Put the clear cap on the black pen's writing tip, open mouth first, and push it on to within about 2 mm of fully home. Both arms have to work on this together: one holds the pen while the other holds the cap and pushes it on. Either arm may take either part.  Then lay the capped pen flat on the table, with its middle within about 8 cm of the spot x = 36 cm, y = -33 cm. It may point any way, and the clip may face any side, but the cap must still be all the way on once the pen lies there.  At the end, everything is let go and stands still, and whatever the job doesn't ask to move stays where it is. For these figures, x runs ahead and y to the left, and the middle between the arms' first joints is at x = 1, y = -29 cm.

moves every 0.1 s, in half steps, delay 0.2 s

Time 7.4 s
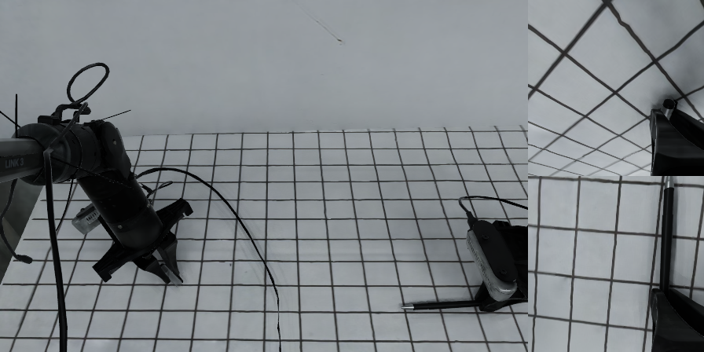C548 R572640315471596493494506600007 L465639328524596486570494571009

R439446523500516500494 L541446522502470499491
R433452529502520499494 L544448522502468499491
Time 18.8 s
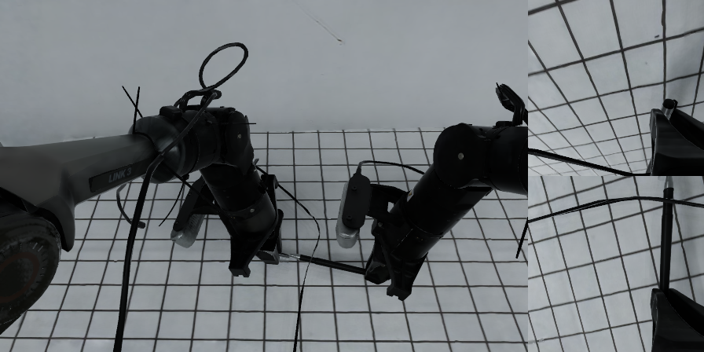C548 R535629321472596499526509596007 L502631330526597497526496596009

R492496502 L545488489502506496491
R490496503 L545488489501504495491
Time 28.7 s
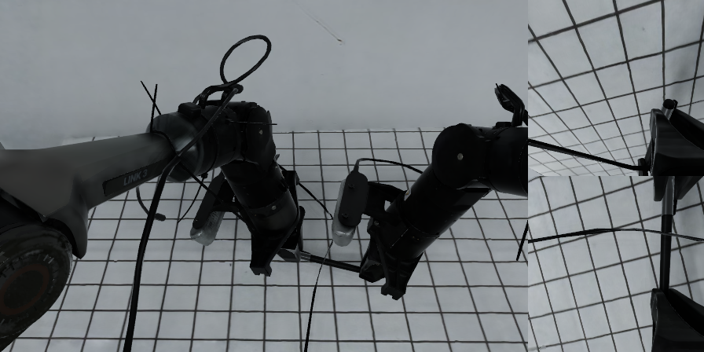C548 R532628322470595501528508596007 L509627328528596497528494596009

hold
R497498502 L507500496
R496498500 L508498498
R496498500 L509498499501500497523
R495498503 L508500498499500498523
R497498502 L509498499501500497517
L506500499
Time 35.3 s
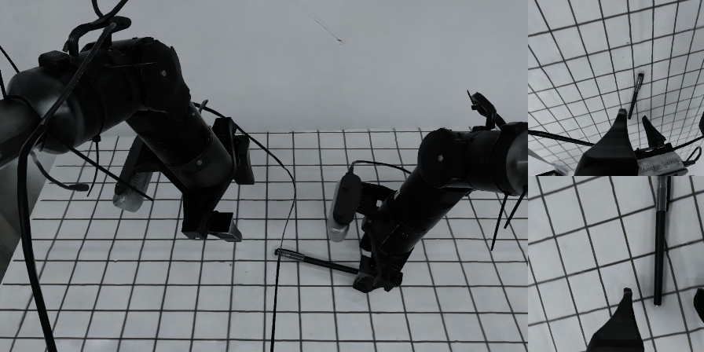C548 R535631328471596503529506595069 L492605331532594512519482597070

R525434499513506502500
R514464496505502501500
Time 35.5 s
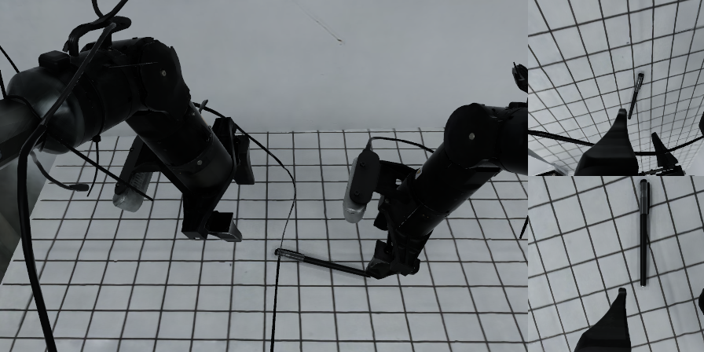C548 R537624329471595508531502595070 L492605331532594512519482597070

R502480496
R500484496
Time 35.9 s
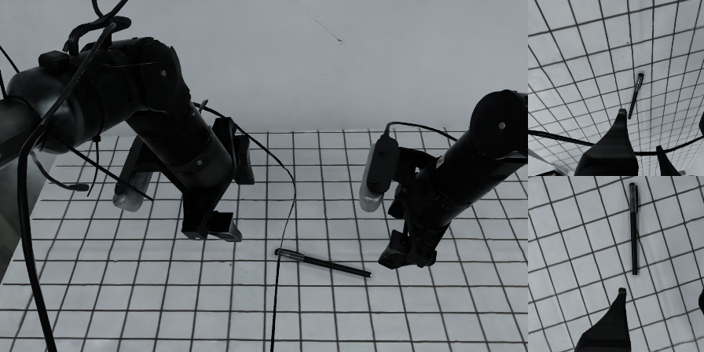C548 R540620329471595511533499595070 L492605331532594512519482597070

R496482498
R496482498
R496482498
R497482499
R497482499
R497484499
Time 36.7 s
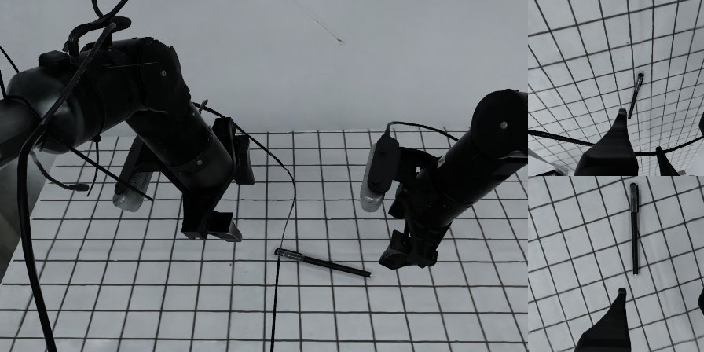C548 R540619329471595511532499595070 L492605331532594512519482597070

R496488500
R496488500
R496488500
R497488499
R498488501
R498490501
R497494502
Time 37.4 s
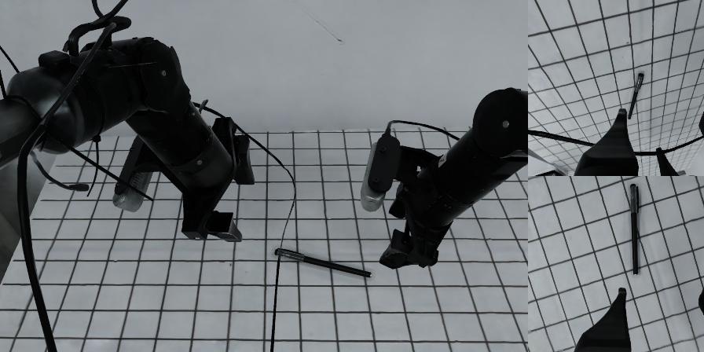C548 R540619329470595511532499595070 L492605331532594512519482597070

R497494502
R497494502
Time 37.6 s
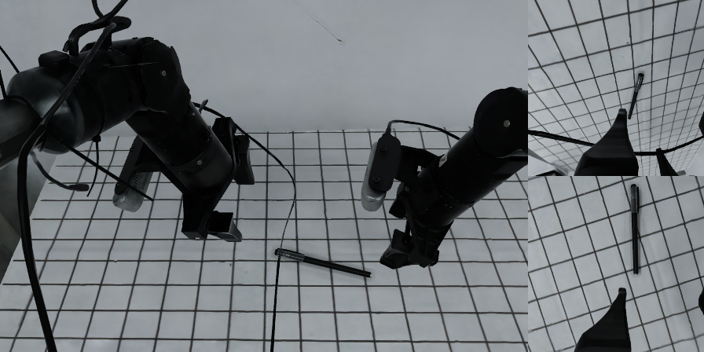C548 R540619329470595511532499595070 L492605331532594512519482597070

R497494502
R497494502
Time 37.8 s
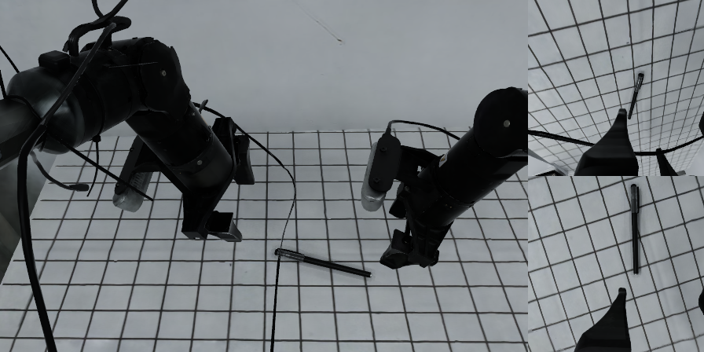C548 R540619329470595511532499595070 L492605331532594512519482597070

R498494504
R499494503
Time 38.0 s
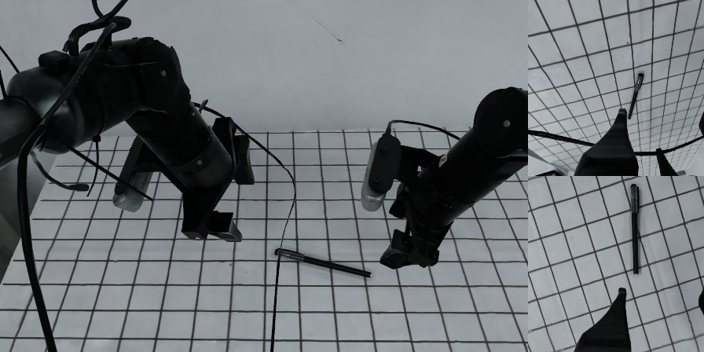C548 R540619329470595511532499595070 L492605331532594512519482597070

R499494503
R499496503
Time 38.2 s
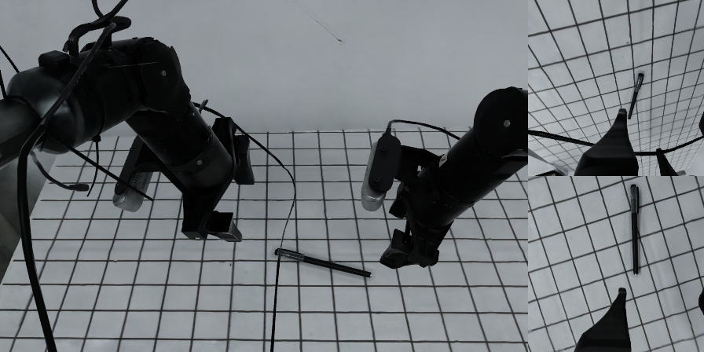C548 R540619329470595511532499595070 L492605331532594512519482597070

R498496501
R498496501
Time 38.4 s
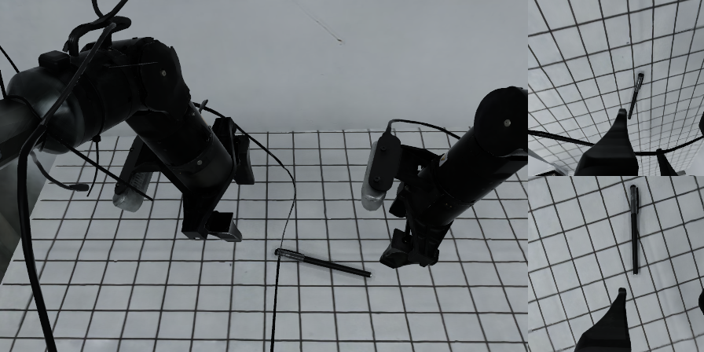C548 R540618329470595512532499595070 L492605331532594512519482597070

R499496503
R499496503
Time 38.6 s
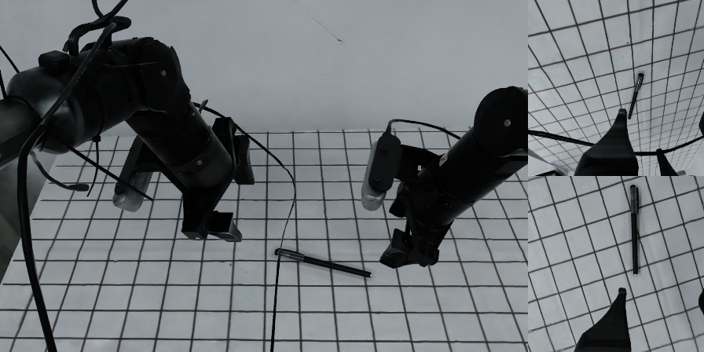C548 R540618329470595512532499595070 L492605331532594512519482597070

R499496503
R499496503
done
